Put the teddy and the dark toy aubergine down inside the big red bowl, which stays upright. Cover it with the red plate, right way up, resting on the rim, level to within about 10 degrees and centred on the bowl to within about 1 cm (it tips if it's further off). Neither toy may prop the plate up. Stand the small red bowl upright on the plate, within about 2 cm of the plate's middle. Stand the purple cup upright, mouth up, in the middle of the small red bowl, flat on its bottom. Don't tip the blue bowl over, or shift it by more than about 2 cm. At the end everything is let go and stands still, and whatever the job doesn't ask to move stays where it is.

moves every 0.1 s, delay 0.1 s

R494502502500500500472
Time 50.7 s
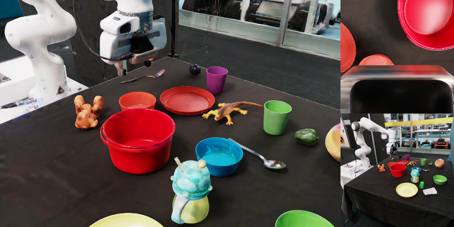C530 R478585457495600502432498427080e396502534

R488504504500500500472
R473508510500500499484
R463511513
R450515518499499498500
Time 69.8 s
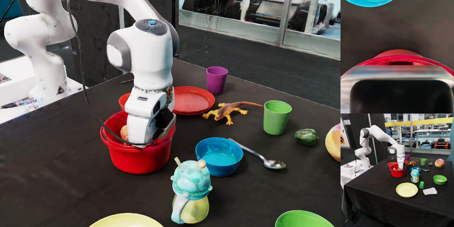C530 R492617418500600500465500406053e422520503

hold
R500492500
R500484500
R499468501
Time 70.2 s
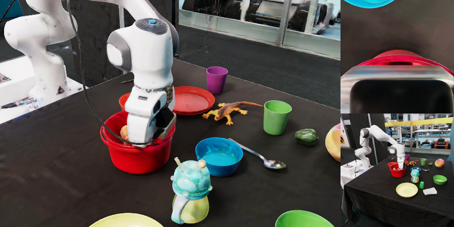C530 R492615418500600500465500406053e421519503

R499458501
R501462510
R504473519500499501500
R509490541497497502500
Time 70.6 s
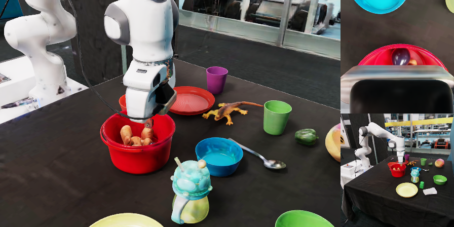C530 R492601419501600500465500406053e418516507

R512497555495496503500
R513504566493495502500
R512508564492493502500
R511512562492493502500
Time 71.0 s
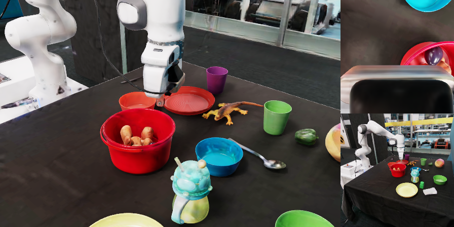C530 R499599443498600494473493404053e414509519

R513512563492493502500
R513512562492493501500
R512512561491493501500
R512513562491493501500
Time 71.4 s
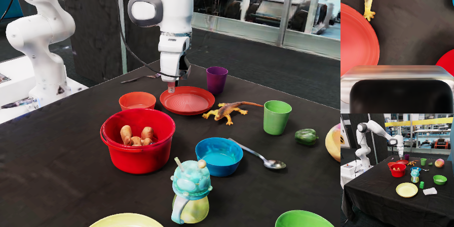C530 R505604469497598483484482403053e411506528

R513512563492494501500
R514512562492494501500
R514512560492493500500
R513513555493495500500
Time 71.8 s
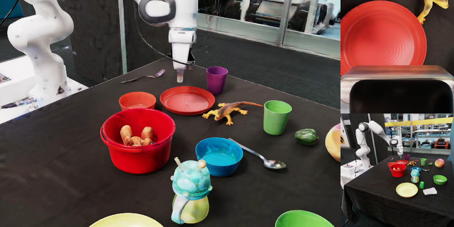C530 R510609492497596473493473404053e410505534

R512514550495497500500
R510513537497498500500
R509512530
R505510516
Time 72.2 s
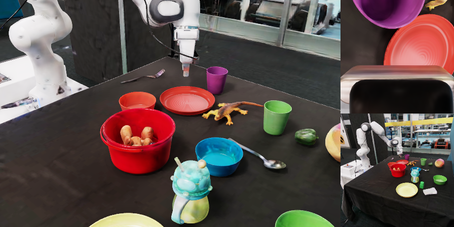C530 R515615515500594466500466406053e414506536

R503509509
R501505502
hold
hold
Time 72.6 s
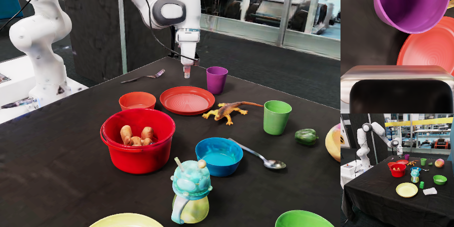C530 R516617519499594466500466406053e417507536

hold
hold
R500509496500500500474
R500517493500500500474
R501525491500500500485
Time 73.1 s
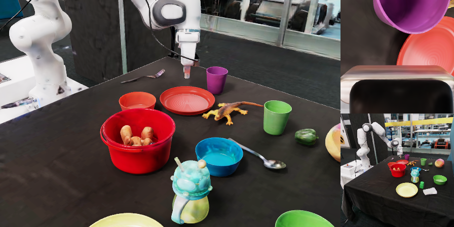C530 R516619518499594466500466406035e418507536

R501524491
R501516494
R501509496
R501503498
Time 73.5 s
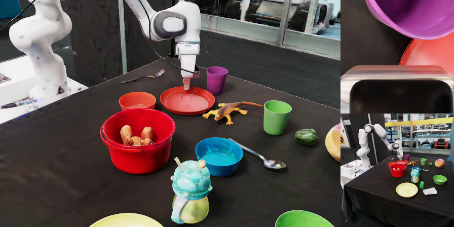C530 R516628515499594466500466406026e422509533

hold
hold
hold
R500500499500500500474
R500500500500500500474
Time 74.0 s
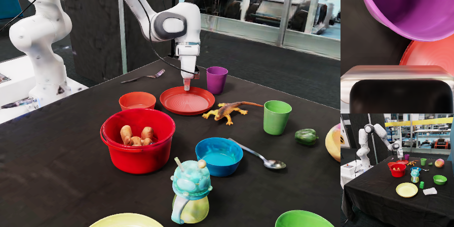C530 R516628515499594466500466406020e423510533

R500500500500500500487
hold
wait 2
R499494500497500500496
R499488500493500500496
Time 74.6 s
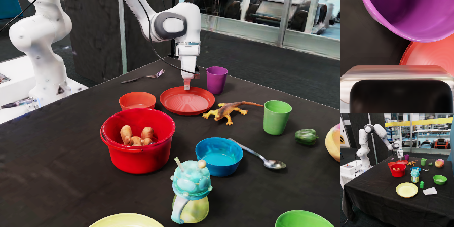C530 R516628515500594465500465406004e422509533

R499472498488501500496
R499461498487501500497
R494453485492502500498
R489451474498502500498
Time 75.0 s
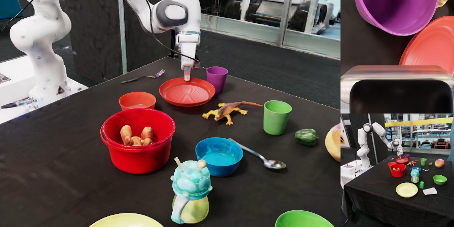C530 R516619514499589454499454411003e419507536

R481460456501503501498
R477468449500504501498
R475481445500504501498
R476485442500504500498
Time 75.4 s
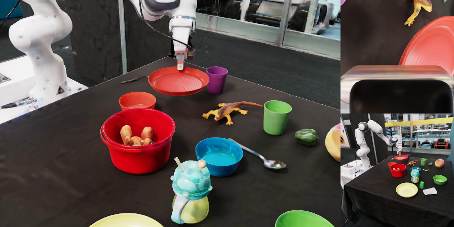C530 R509602495496587451494451413003e407503537

R475490441501504499498
R475493442501504500498
R476494442500503500498
R476494442500504500498
